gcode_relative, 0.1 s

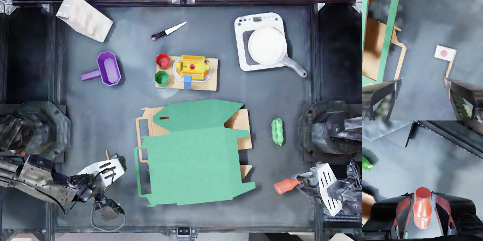R -146 -345 53, 9 41 -91, -88 -38 -27, 23. L -92 204 90, 11 -19 -98, -41 88 -22, 56. Camera 2 4 852, 4 1 -100, 0 -100 -1

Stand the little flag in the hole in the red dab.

T1 G91 G1 X0.0 Y0.0 Z0.0 A0.0 B0.0 C0.0 S7.1
T2 G91 G1 X-9.6 Y1.5 Z-4.2 A3.3 B-1.6 C-2.1 S56.4
